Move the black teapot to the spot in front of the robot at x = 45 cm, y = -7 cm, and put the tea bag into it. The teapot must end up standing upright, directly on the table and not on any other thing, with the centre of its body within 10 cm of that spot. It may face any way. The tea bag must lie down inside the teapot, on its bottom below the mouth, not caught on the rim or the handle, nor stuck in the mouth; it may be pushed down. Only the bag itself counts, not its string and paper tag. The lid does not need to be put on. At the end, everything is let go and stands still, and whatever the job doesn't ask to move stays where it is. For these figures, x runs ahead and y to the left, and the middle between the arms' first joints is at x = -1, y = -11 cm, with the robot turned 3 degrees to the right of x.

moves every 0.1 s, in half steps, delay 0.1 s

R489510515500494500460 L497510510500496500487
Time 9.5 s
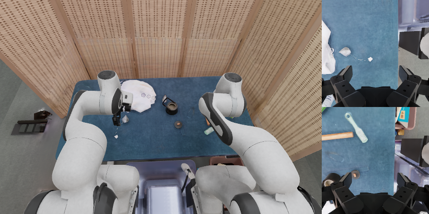C557 R574720371497600500501500400085e577635254 L450721370499600496499496400085e451634254

R478518531500490500460 L497520520500490500487
R463532552500482500463 L494536536500484500491
R452544567500478500472 L491550546500480500500
R447548573498476500482 L491558550498478500500
R445552579496474500492 L491564554498476500500
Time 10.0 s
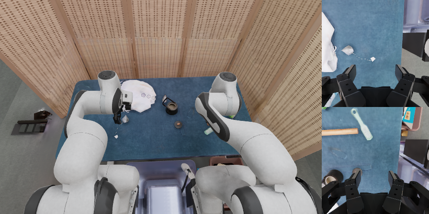C557 R570723376498600502508502400048e577632259 L450724374499600498504498400072e451632258

R445552583496474502500 L493564556498474500500
R443552585498474502500 L492564560498472500500
R441554587498474502500 L494564562498472500500
R441554585498474502500 L494564566498470500500
R439554584498474502500 L496566566498470498500
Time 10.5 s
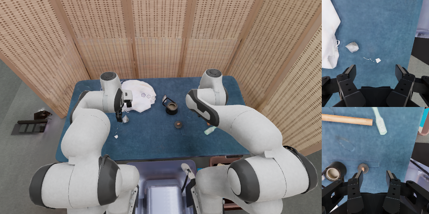C557 R560733390499600501524501403044e576627279 L447736384499600499520499402072e452628274

R441554587498474502500 L496568566498470498500
R441554587498472502500 L496568564498472498500
R441556587498472502500 L494570562498472498500
R443558587498472502500 L496572560500472498500
R443562585498474500500 L496574560500470498500
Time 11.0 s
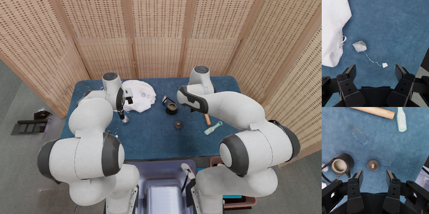C557 R551740402499600501538501407044e573627296 L446746392499600499534499406072e451626288

R445564585498474500500 L496576558500470498500
R447570581498472500500 L497578554498470498500
R451574579500472500500 L497580550498470498500
R455576577500472498500 L497582548498472500500
R468558558500478498500 L500562536500478500500
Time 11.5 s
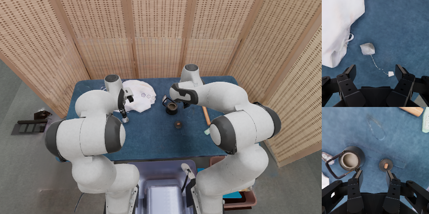C557 R541750415498600500551501414044e570630314 L444758401500600500549500413072e450628304

R475560551500480498500 L500556530500482500500
R479556541500480498500 L501550524500484500500
R484556537502482498500 L499544520500486500500
R484552533502484498500 L499542518500486500500
R486546529502484498500 L497538516500488500500
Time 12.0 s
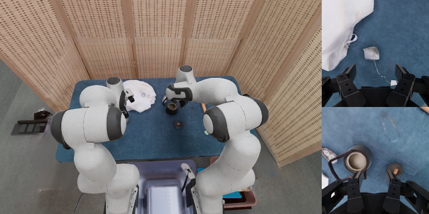C557 R537761422498600499560501420044e567635326 L444767405500600500557500418072e449630314

R489534523502488498500 L497530512500490500500
R493530520502490498500 L497526510500494500500
R495526516502494498500 L499524510
R495528514502494498500 L500522508
R495528512 L500524508
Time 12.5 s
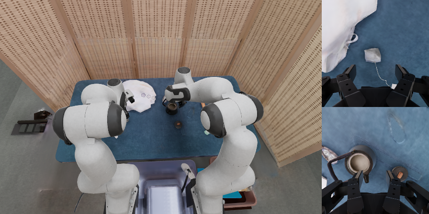C557 R536765424498600499563501422044e566638330 L444770405500600500559500419072e449631317

R495530512 L500524508
R495528510 L500524508
R497522510 L500520508
R497516510 L500516506
R497512510 L500512506
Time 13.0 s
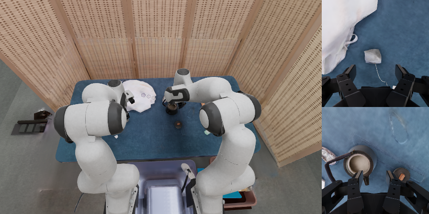C557 R536768424499600499563500423044e565639332 L444772406500600500559500419072e449632319

R499508510 L500510506
R500508508 L500510506
R500506504 L500510506
R500504502 L500510504
L500508504
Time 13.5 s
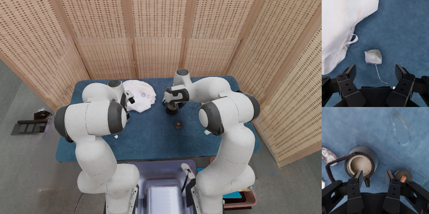C557 R535770425499600500564501424044e565640333 L444773406500600500560500420072e449632320

L500504502
hold
hold
hold
hold
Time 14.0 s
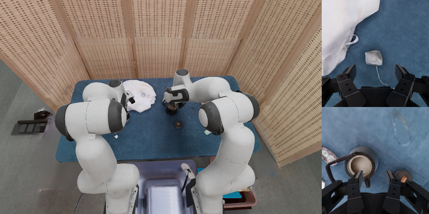C557 R535770425499600500565501424044e565640333 L444774407500600500561500420072e448633321

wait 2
R498518502500502500500 L496520500
R496536504500506500500 L494540504500498500500
R496554504 L494560504
R496562504 L496570504
R496560504498506500500 L496568504
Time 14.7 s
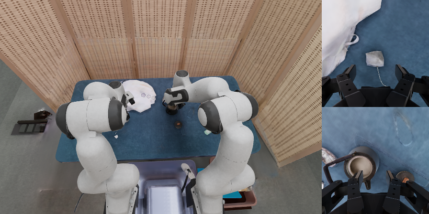C557 R535773425499600500565501424044e565641335 L444778407500600500561500421072e448634324

R498550506500506498500 L496558506
R498536508500506498500 L496544508
R498526508500506498500 L494532508
R500522508500506498500 L494526508
R500520508502508498500 L494524506
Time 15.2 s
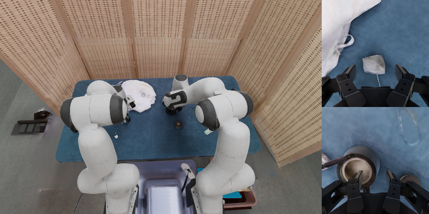C557 R534781425499600499565500424044e564645340 L444787407500600500561499421072e447638331

R502520506502508498500 L494524504
R502522506502506498500 L494524504
R502520504500506498500 L494522504
R502514504500506498500 L494516504
R502510504500506498500 L492512504
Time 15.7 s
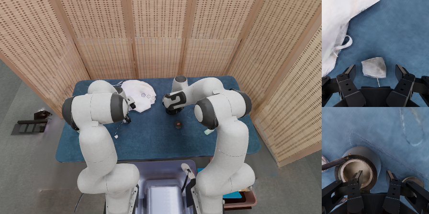C557 R534784425498600500565501424044e563646342 L444791407501600500561499421072e447640334

R502506506500506498500 L492506504
R502504506502506498500 L492504504
R502504506502506498500 L492504504
R502504504 L492504502
L494504502
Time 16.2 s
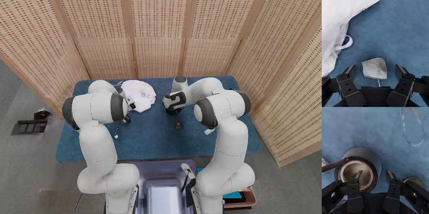C557 R534785426499600500564501423044e563647342 L444791407500600500561500421072e447641335

L498504502
hold
hold
hold
hold
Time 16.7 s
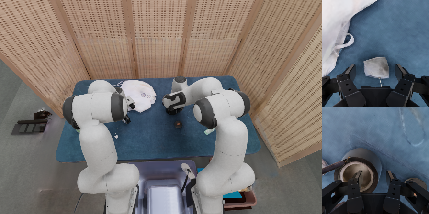C557 R534785426499600500563501422044e563647342 L443792408500600500561500421072e446641335

hold
hold
hold
hold
R500498498500500500460 L500498498500498500460
R500498498500500500460 L500498498500498500460
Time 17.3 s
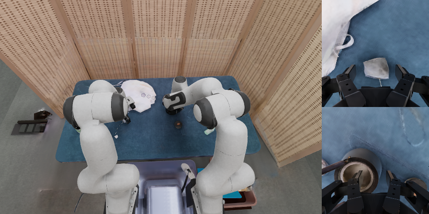C557 R534785426499600500563501422042e563647342 L443792408500600500561500421070e447641336

R500498498500500500460 L500498498500500500460
R500498498500500500469 L500498498500500500460
R500498498500500500478 L500498498500500500460
R500500498500500500482 L500498498500500500460
R500500498500500500482 L500498498500500500465
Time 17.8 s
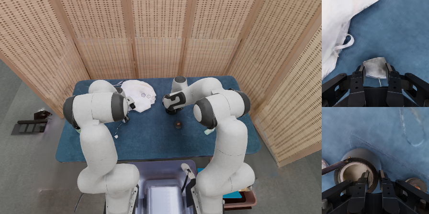C557 R534785426499600500563501422018e563647342 L443792408500600500561500421035e447641336

R500500498500500500482 L500498498500500500465
L500498498500500500465
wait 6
R500482498 L500482498
R500464498 L500466498
R500436498 L500432498
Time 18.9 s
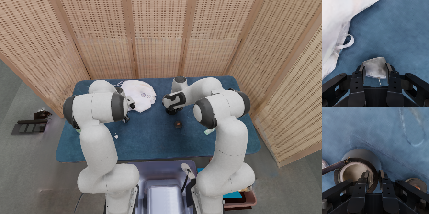C557 R534785426499600500563501422018e563647342 L443791408500600500561500421035e447640335

R500408498 L500404494
R502406496 L502400492
R500416494 L503408488
R500436492 L503428484
R499456488 L505448480
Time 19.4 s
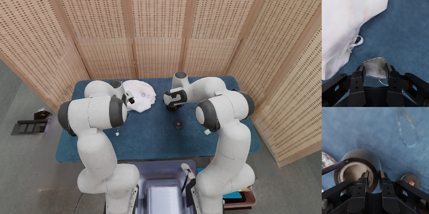C557 R535774428500600502563502422018e564643338 L442776410499600501561502421035e448635325

R499468486 L505464480
R497474488 L505478482
R497476488 L505482484
R497476490 L505482484
R497476490 L505478484
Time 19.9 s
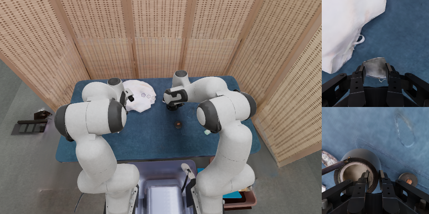C557 R535773427500600502563501422018e564642336 L442772409499600501561502421035e448633321

R497476490 L505476486
R497476490 L505476486
R496478492 L505482486
R496484494 L505488486
R498492496 L505492486
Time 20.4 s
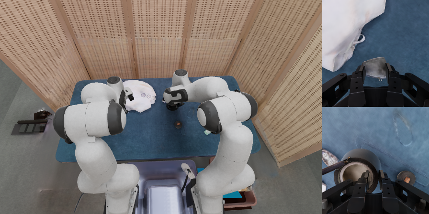C557 R534770427500600501563501422018e564641335 L442769409499600501561502421035e449632318

L505496486
R502506500 L505496488
R504506500 L504496492
R502506502 L504496496
R500504504
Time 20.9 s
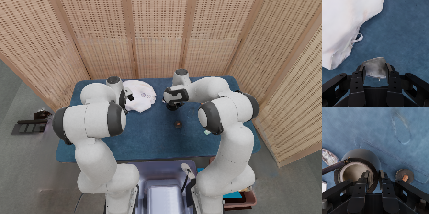C557 R535770426500600500562500421018e565640334 L443768407499600500562500422035e449631317

R498502506
R496502506
R498502506
R498502506
R498502506
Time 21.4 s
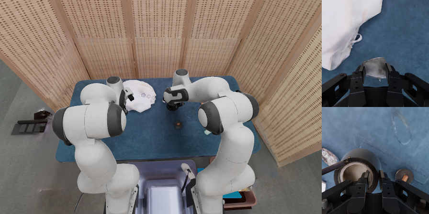C557 R535770425499600500563500422018e565640334 L443768407500600500562500421035e449631317

R498502506
R498502506
R498502506
R498502506
R498502506
R500504504
R500504502
hold
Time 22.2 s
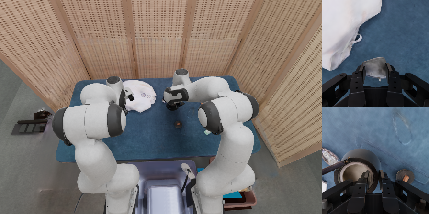C557 R534770426499600500563501422018e565640334 L443768407500600500561500421035e449631317

hold
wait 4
R485498485
R470498470
R447498451
R432498432
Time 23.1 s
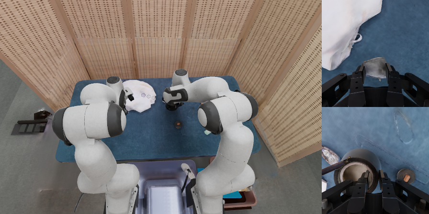C557 R532771426499600500563501423018e564640334 L443768407500600500561500421035e449631317

R429496423
R431492416
R435488414
R439486414502506498490
R462486434502506498490
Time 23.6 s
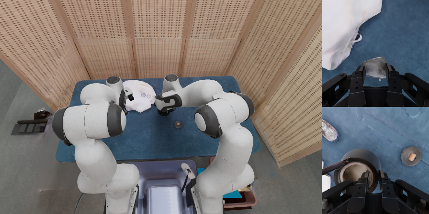C557 R518772415498600499564501423018e560639331 L443768407500600500561500421035e449631317

R464492436502506498490
R460498433502506498490
R452504427502506498490
R464502440
R473518448
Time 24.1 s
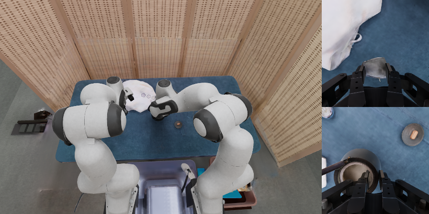C557 R507773405498600499564501423017e558638328 L443768407500600500561500421035e449631317

R486528461502504496490
R494536468502504496490
R494540474502504496490
R493540478502504496490
R495530484504502494490
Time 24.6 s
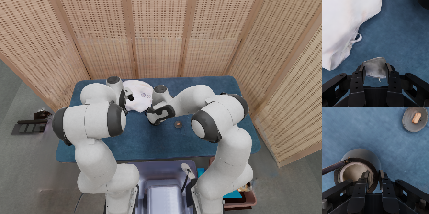C557 R503778399497600498563501423017e556639328 L443768407500600500561500421035e449631317

R501526488504502494490
R502522492504502494490
R506520494504502496490
R508522495
R508522495502502496490
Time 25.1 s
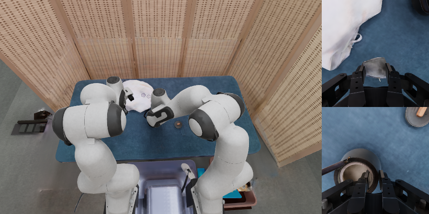C557 R501782398497600499563501423017e554641331 L443768407500600500561500421035e449631317

R508522495502502494490
R508516495502502494490
R508510498504502494490
R508506498504502496490
R506504500504502496490
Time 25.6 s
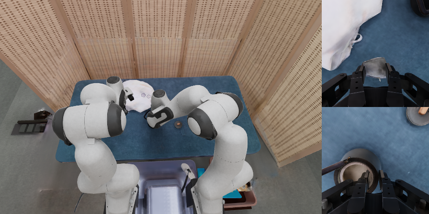C557 R502785397497600498563500423017e553642332 L443768407500600500561500421035e449631317

R508502498504502496490
R508502496504502494490
R506502496
R504502494
R502502494
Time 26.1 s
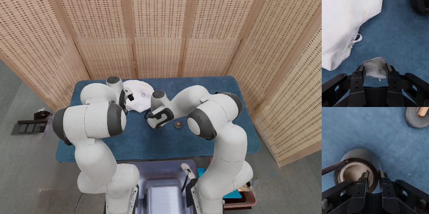C557 R502785397499600500563501422017e553642332 L443768407500600500561500421035e449631317

R502500498
hold
hold
R504498500500500500532
R504498500500500500532
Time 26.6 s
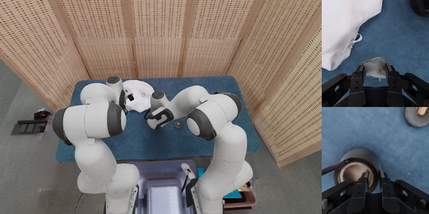C557 R502785397500600500563501422018e553642332 L443768407500600500561500421035e449631317

R504498500500500500531
R504500496498500500522
R502500494498500500513
R502500494
R502500494
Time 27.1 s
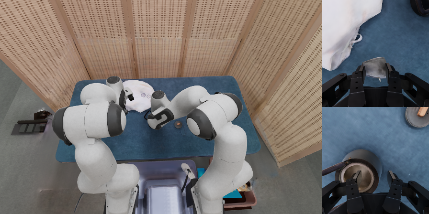C557 R502785398499600501563501422049e553642332 L443768407500600500561500421035e449631317

R502500496
hold
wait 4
R500476498
R498452498 L500500500500498500490
R504424496 L500500500500496500490
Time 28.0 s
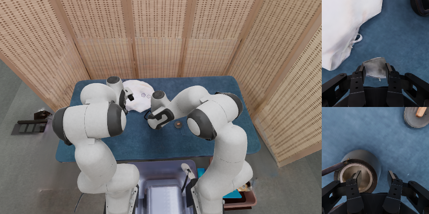C557 R503785397500600501562501422049e553641331 L443768407500600500561500421035e449631317

R508404496 L500500500500494500490
R514396493 L500500500500492500490
R512422493 L500500500500492500490
R533438488 L514500499500490500490
R553450483 L530500498500488500490
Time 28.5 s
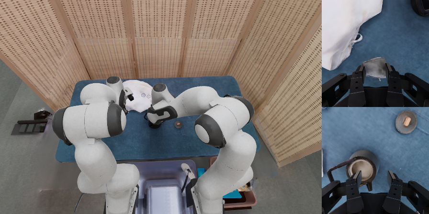C557 R505769398500600501562501421049e558635322 L443768407500600500562500421035e449631317

R569452482 L544500497500488500490
R559460486 L540500496500490500490
R565464484 L557500493500490500490
R571470482 L571500490500490500490
R583474481 L587500489500490502490
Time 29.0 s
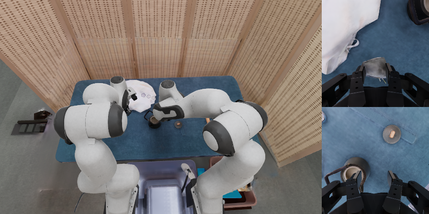C557 R516761396500600501562500421049e564631313 L449768408500600500564500423035e450631317

R571480484 L575502489500490502490
R573478486 L579502487500490502490
R575476485 L577502485500490502490
R583474485 L585502485500490502490
R569478486 L569502486500490502490
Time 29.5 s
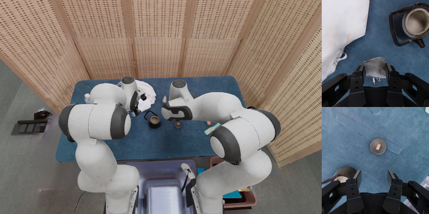C557 R532757394501600500562500421049e569628305 L466768407501600500567499426035e453631317

R571476486 L573502486500490502490
R573476486 L575502489500490502490
R583474485 L585502489500490502490
R567478488 L570502494500490502490
R567478488 L570504496500490504490
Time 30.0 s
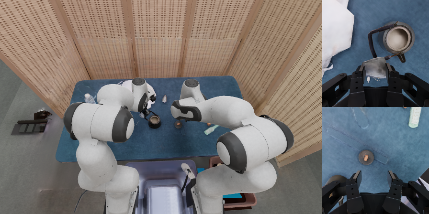C557 R546754392501600500562500421049e572627298 L479768405501600500569499428035e456631317

R559478490 L562506498500490504490
R557480491 L558508498500492504490
R551482493 L550508497500492504490
R544484495 L542508499500494504490
R530488496 L528506500500494504490
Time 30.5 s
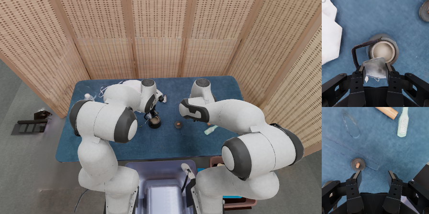C557 R557751390500600500561500421049e575626292 L491768404502600500571499430035e459632318

R524490497 L520508501500494504490
R522492497 L514510501502494504490
R522492499 L514512501502494504490
R524492499 L514514501502494504490
R524492501 L516514499500494504490
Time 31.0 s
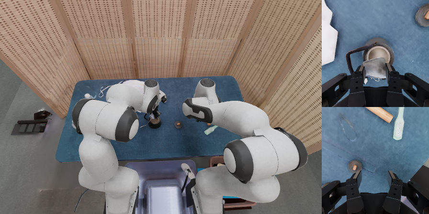C557 R561750389499600500561500421049e576626289 L495770404502600500572498431035e460633320

R524492501 L516514501500496504490
R520492501 L514510501502496504490
R516494501 L510508503502496504490
R510494501 L506504502502496504490
R508496502 L502502502502496504490
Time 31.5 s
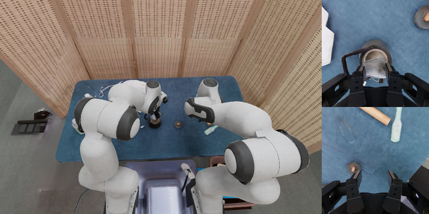C557 R564749389499600500561501421049e577626288 L497772403502600499572498431035e460634322

R508496502 L502500502502496504490
R508496504 L502500500502496504490
R506496502
R504498502
hold
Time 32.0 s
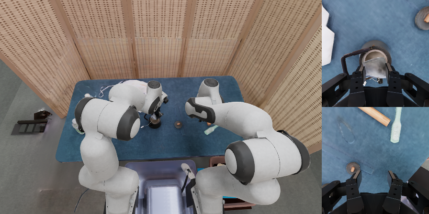C557 R564749389499600500562501422049e577626288 L498772404500600500573500432035e461634322

L496502502
L496502502
hold
hold
hold
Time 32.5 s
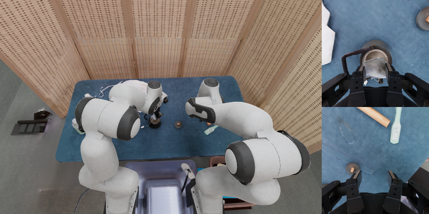C557 R565749389499600500563501422049e577626288 L497772404500600500574500433035e461634322

hold
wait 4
L498512500500496500490
L498524500500494500490
L498532498500492500490
L498530496498492500490
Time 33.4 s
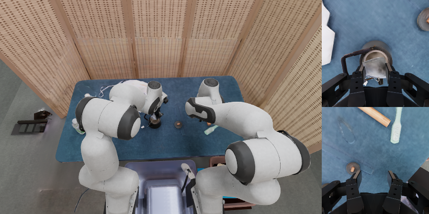C557 R565749389499600500563501422049e577626288 L497773404500600500575500433035e461634323

L498528496498494500490
L498522498
L500520500
L500518500
L500518500
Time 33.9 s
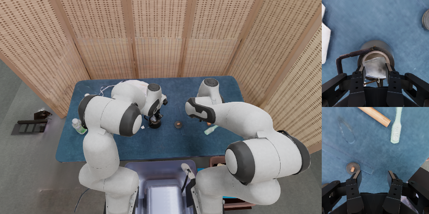C557 R565749389499600500563501422049e577626288 L497778403500600499576499435035e462636326

L500514500
L500508500
hold
hold
hold
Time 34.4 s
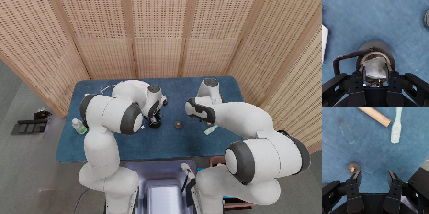C557 R565749389499600500563501422049e577626288 L497780403500600499576499435035e462637328

L500500500502498502520
L500500500502498502520
L500500500500498500520
L500500498500498500513
hold
